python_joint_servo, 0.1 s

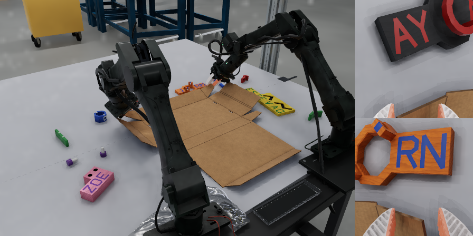R joints -2 138 104 -25 -27 10, 571 -241 39, 47 43 -77, 3 -88 -47, 33. L joints -3 135 97 -18 22 -21, 559 167 41, 49 -42 -77, 0 -88 48, 33. Camera -404 589 625, 71 -48 -51, -56 -83 0
right.servo_j([-0.030, 2.411, 1.820, -0.441, -0.475, 0.182])
right.gripper.move(0.033)
left.servo_j([-0.048, 2.348, 1.699, -0.312, 0.384, -0.368])
left.gripper.move(0.033)

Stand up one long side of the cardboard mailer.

right.servo_j([0.022, 2.399, 1.801, -0.468, -0.407, 0.185])
right.gripper.move(0.032)
left.servo_j([-0.088, 2.349, 1.718, -0.393, 0.301, -0.367])
left.gripper.move(0.032)
